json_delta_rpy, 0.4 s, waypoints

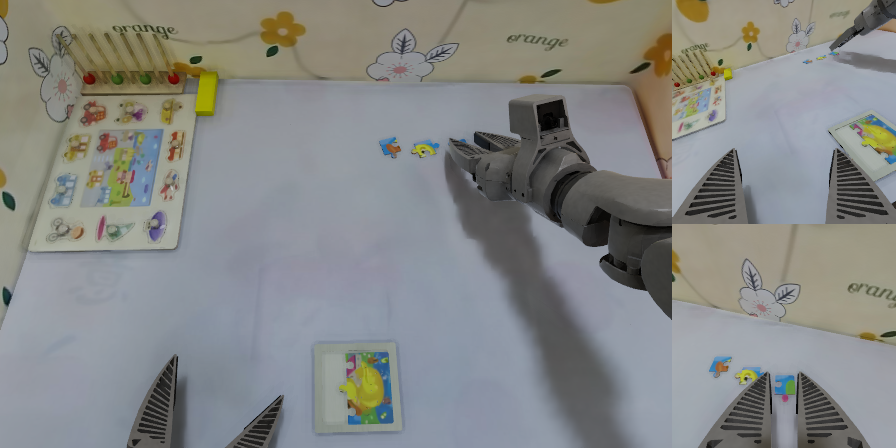R 649 -154 35, 70 30 -64, 40 -92 1, 35. L 246 129 66, 80 -5 -60, -19 -97 -17, 119. Base. Camera 227 -5 591, 42 6 -91, 13 -99 0

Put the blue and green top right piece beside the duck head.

{"right": {"position": {"x": -2.9, "y": -1.4, "z": 15.4}, "rotation": {"roll": 1.1, "pitch": -0.3, "yaw": -0.3}, "grip": 0.50}, "left": {"position": {"x": 0.1, "y": 0.4, "z": 0.1}}, "base": {"forward": -0.1, "left": -0.1, "turn_left": 0.0}}
